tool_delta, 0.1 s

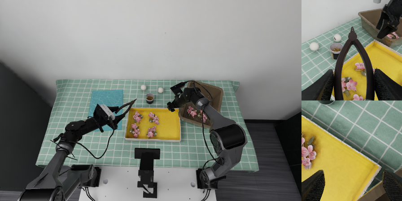R 129 803 452, -21 95 25, 85 5 53, 71. L -161 695 355, 70 39 59, 67 -7 -74, 49. Camera 926, -1 86 52, 100 1 0

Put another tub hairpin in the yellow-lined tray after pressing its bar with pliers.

R482535479494499504501 L500500500500500500481
